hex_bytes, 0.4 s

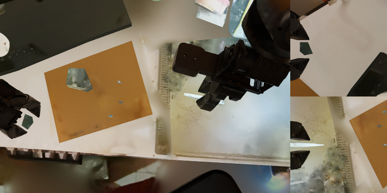R 141 734 234, -17 99 4, 22 0 98, 23. L -277 740 175, 1 100 0, 55 0 84, 41. Camera 750, 0 95 30, 100 0 0

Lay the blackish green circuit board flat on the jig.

800800800800800800CAF80780A83A7F97FD7FD9FB
